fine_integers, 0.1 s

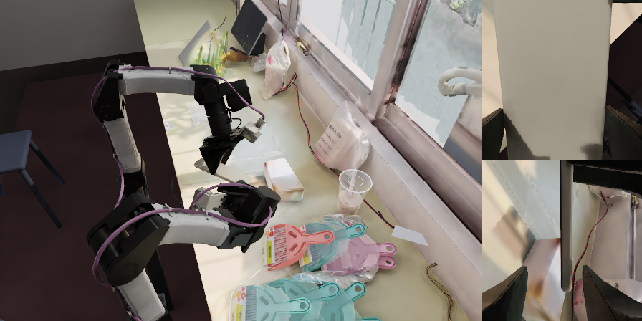R 287 35 163, -7 97 -22, 37 23 90, 41. L 261 127 177, 10 -52 -85, -57 -73 38, 72. Camera 107 -616 903, 20 70 -68, 96 -29 -1
28703,3474,16321,-3696,-22215,-17528,4140,26077,12675,17687,25134,-7578,3497,7175

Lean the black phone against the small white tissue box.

29571,4173,16491,-3982,-22531,-17656,3386,26075,12682,17677,25134,-7593,3486,3118
